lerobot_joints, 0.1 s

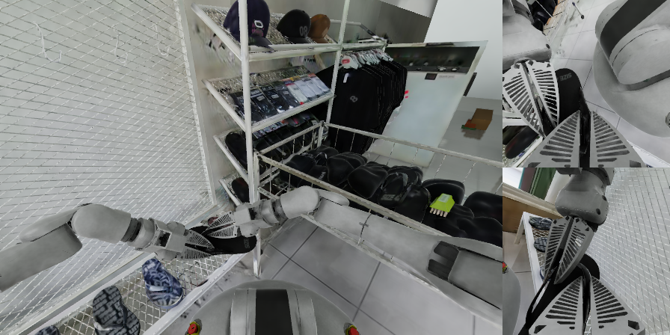R joints -32 -29 -59 -84 -4 15 43, 341 193 291, 8 88 -47, 74 26 62, 10. L joints 90 66 -4 -113 5 -14 -53, 290 199 259, 33 -59 -74, -81 23 -54, 15. Base. Camera -127 24 814, 86 5 -51, 4 -100 -4
{"right_j1.pos": -32.4, "right_j2.pos": -29.3, "right_j3.pos": -58.6, "right_j4.pos": -84.2, "right_j5.pos": -4.4, "right_j6.pos": 15.2, "right_j7.pos": 43.0, "right_grip.pos": 8, "left_j1.pos": 89.6, "left_j2.pos": 66.0, "left_j3.pos": -4.2, "left_j4.pos": -112.8, "left_j5.pos": 4.8, "left_j6.pos": -14.2, "left_j7.pos": -53.2, "left_grip.pos": 12, "forward.pos": 0.0, "left.pos": 0.0, "turn_left.pos": 0.0}

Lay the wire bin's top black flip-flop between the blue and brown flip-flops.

{"right_j1.pos": -32.4, "right_j2.pos": -29.3, "right_j3.pos": -58.6, "right_j4.pos": -84.2, "right_j5.pos": -4.4, "right_j6.pos": 15.2, "right_j7.pos": 43.0, "right_grip.pos": 40, "left_j1.pos": 89.6, "left_j2.pos": 66.0, "left_j3.pos": -4.1, "left_j4.pos": -112.7, "left_j5.pos": 4.8, "left_j6.pos": -14.2, "left_j7.pos": -53.1, "left_grip.pos": 0, "forward.pos": 0.1, "left.pos": 0.0, "turn_left.pos": 0.0}
